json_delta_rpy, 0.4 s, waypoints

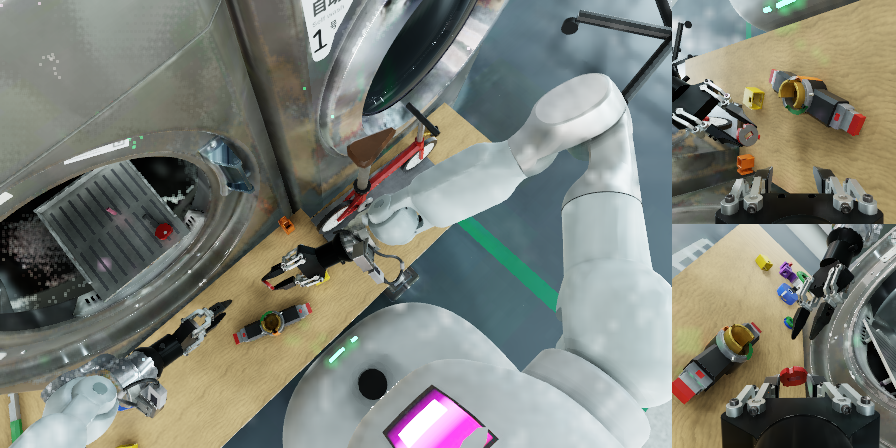R 403 24 327, 32 86 -40, 72 6 70, 33. L 423 137 327, 10 -75 -65, -7 65 -76, 46. Camera 203 13 1180, 23 -20 -95, -66 -75 0

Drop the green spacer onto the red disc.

{"right": {"position": {"x": -11.6, "y": 9.8, "z": 1.3}, "rotation": {"roll": -9.4, "pitch": -10.5, "yaw": 10.7}, "grip": 0.17}, "left": {"position": {"x": 15.5, "y": 53.5, "z": 12.0}, "rotation": {"roll": 16.7, "pitch": 1.6, "yaw": 1.1}}}
